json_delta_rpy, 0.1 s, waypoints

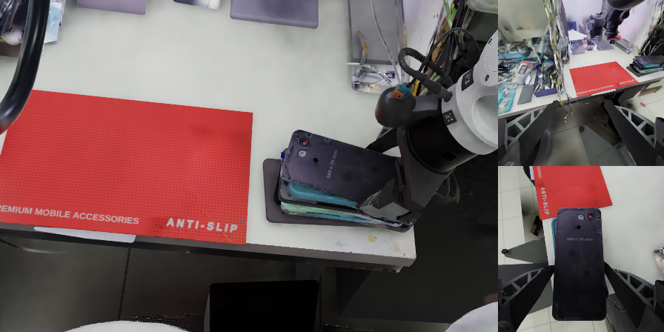R 369 -64 56, 13 36 -92, 94 -35 -1, 82. L 255 407 154, 74 -31 -59, -38 -92 1, 82. Camera -6 185 711, 51 -14 -85, -9 -99 12

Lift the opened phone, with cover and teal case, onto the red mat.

{"right": {"position": {"x": 0.9, "y": -1.3, "z": -3.7}, "rotation": {"roll": -0.1, "pitch": -0.1, "yaw": 0.0}, "grip": 0.51}}
